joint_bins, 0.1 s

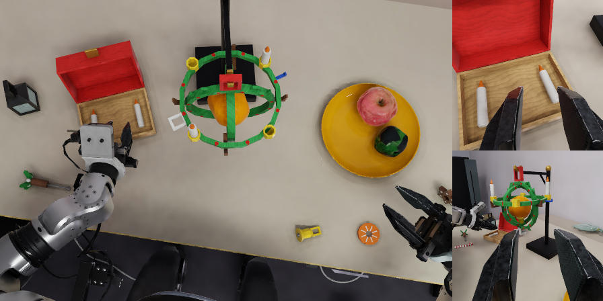R joints -11 -58 -16 22 69 1 87, 258 -242 212, 44 86 26, 89 -46 -1, 30. L joints -13 68 -23 -27 -80 13 45, 323 220 75, 89 9 -46, 12 -99 4, 28. Camera 136 -17 828, 23 5 -97, 19 -98 0

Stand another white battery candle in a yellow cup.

128 128 128 128 128 128 128 92 114 129 127 141 110 144 130 88
